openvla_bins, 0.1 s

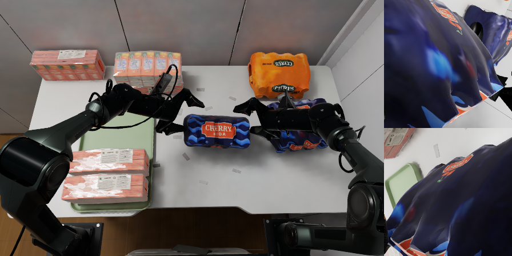R 165 -26 766, -68 -4 74, 59 58 57, 100. L -2 -35 755, 77 17 61, 55 -66 -51, 100. Camera 862, 2 -40 -92

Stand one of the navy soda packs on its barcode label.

128 125 131 128 128 128 255 127 125 131 127 127 128 255
